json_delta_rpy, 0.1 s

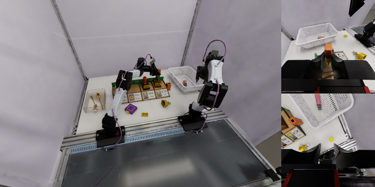R 179 -416 229, 50 -26 -83, -46 -89 0, 50. L 421 -167 184, -29 -96 -1, -96 29 -2, 20. Camera -432 176 756, 72 -14 -68, -19 -98 0

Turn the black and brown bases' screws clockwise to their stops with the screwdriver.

{"left": {"position": {"x": -0.1, "y": -0.1, "z": 0.5}, "grip": 0.00}}
